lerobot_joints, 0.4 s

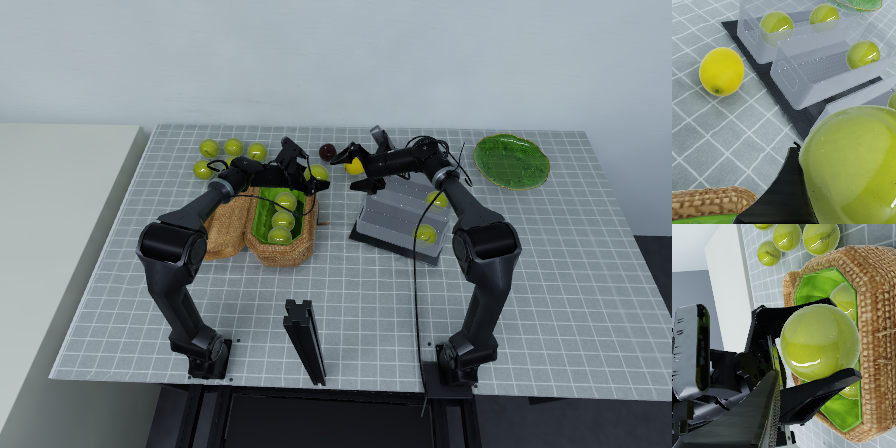R joints 13 111 -91 62 60 1, 409 -20 234, 17 83 -53, -14 -51 -85, 91. L joints -13 103 -75 -69 44 75, 421 51 194, 37 -75 -54, -77 -58 27, 61. Camera -166 -21 934, 52 2 -86, 3 -100 -1
{"right_j1.pos": 13.4, "right_j2.pos": 110.9, "right_j3.pos": -91.3, "right_j4.pos": 61.9, "right_j5.pos": 60.3, "right_j6.pos": 0.9, "right_grip.pos": 92, "left_j1.pos": -12.8, "left_j2.pos": 103.4, "left_j3.pos": -74.5, "left_j4.pos": -68.6, "left_j5.pos": 44.0, "left_j6.pos": 74.9, "left_grip.pos": 61}

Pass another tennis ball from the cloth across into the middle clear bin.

{"right_j1.pos": 13.6, "right_j2.pos": 110.3, "right_j3.pos": -91.4, "right_j4.pos": 62.9, "right_j5.pos": 61.2, "right_j6.pos": 0.1, "right_grip.pos": 93, "left_j1.pos": -13.4, "left_j2.pos": 102.9, "left_j3.pos": -73.6, "left_j4.pos": -71.2, "left_j5.pos": 43.6, "left_j6.pos": 76.6, "left_grip.pos": 31}
